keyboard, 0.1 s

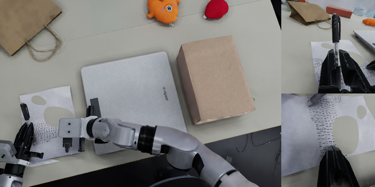R -198 811 101, -74 66 9, 1 -13 99, 0. L -302 767 100, 14 19 97, 97 -20 -10, 9. Camera 822, 0 97 24, 100 0 0

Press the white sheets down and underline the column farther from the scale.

L> d3 x7
